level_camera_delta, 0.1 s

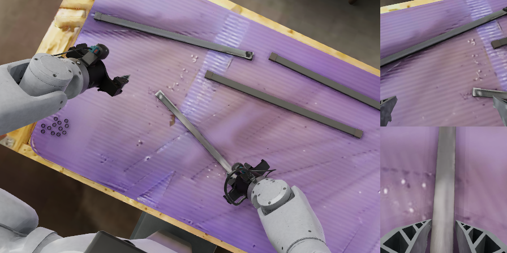R 115 1231 107, -35 85 39, 74 0 67, 20. L -181 1011 332, 36 83 43, 75 1 -66, 83. Camera 1247, 0 98 19, 100 0 0

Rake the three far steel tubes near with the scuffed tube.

R499496501500500500480
